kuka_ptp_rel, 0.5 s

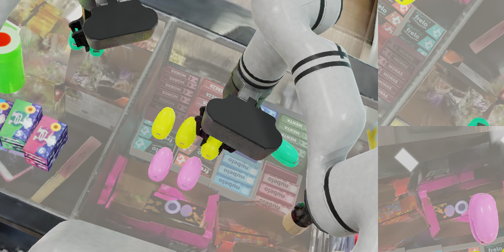R joints 99 99 -108 -20 -111 -97 37, 423 -39 22, 0 5 -100, 7 100 5, 23. L joints -85 -87 111 27 118 87 -56, 525 211 22, 23 3 -97, -62 78 -12, 38. Camera 0 -3 709, 53 1 -85, 33 -92 19

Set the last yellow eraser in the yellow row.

R: PTP_REL {A1 -0.01, A2 0.03, A3 0.07, A4 0.00, A5 -0.03, A6 0.02, A7 -0.06}
R: GRIP(38.3)
L: GRIP(0.0)
